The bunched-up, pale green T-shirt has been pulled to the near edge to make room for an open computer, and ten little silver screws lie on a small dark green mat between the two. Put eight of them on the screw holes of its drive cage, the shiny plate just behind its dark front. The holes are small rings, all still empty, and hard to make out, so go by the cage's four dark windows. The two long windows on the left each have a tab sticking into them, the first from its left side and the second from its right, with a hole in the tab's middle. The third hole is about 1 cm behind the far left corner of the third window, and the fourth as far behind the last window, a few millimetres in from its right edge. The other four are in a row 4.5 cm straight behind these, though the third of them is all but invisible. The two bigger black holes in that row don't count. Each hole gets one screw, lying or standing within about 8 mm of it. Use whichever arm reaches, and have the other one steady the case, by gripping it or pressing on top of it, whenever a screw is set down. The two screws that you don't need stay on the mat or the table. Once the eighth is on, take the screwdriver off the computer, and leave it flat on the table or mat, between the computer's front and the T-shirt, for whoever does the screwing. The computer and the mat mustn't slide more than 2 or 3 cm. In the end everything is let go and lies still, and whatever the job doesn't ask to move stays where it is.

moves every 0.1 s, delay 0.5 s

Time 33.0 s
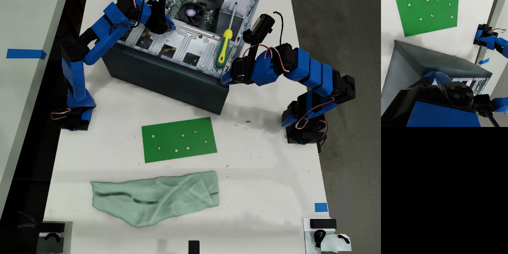C570 R523626326436576512577563511000 L495630374553574542543519412005

R501509502499501495500 L500506501499500501495
R501509502499501496500 L499505500
R501508502499501496500 L500502500499500501514
R502509502499501495500 L500501500499500501513
R502509502499501495500 L500499500500500500510
R501508502499501496500
R501508503499501496500
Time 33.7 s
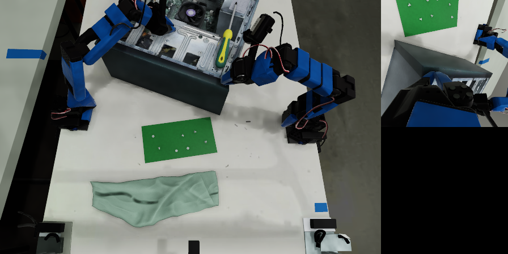C570 R523626326436576512577563511000 L495632375553574542543519412005

R501509502499501496500
R501509502499501496500
R501509502499501495500 L500498500
R502509502499501495500 L500496500
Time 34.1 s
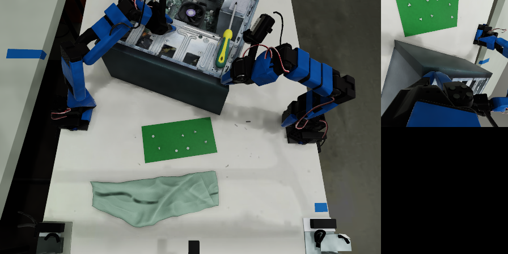C570 R523626326436576512577563511000 L496631375553573542543519412017

R501509502499501496500 L502494491500503500500
R501509502499501496500 L505493482500506500500
R502509502499501495500 L508493473500509500500
R502509502499501495500 L511493465500513501500
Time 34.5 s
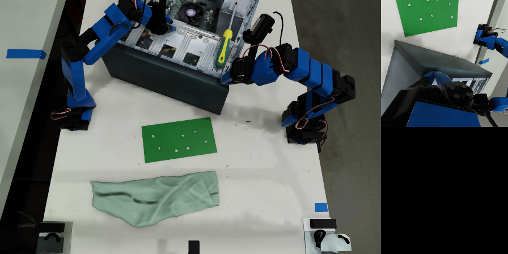C570 R523626326436576512577563511000 L495631375553574542543519412017

R501509502499501495500 L508494469500511501500
R501509502499501495500 L509494468500511500500
R501509502499501496500 L509494465500513501500
R501508502499501496500 L510493463500514501500
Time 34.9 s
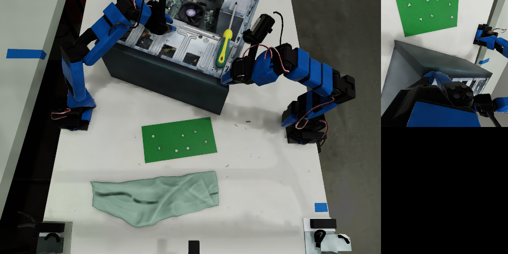C570 R523626326436576512577563511000 L496629372555573540540519410017

R501508502499501496500 L510494464500514500500
R501509502499501496500 L511495464500514500500
R502509502499501495500 L510497466500513500500
R502509502499501495500 L510499466500513499500
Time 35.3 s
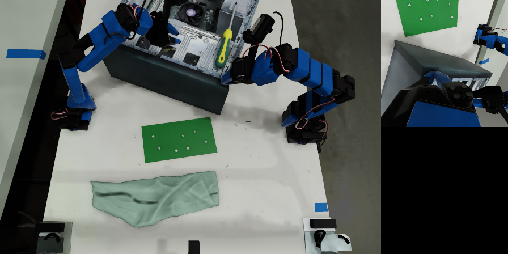C570 R523626326436576512577563511000 L500626359560574531525519405017

R501509502499501496500 L510506464500514501500
R501509502499501496500 L510508464500514501500
R502509502499501495500 L509514468500512501500
R502509502499501495500 L508521470500511501500
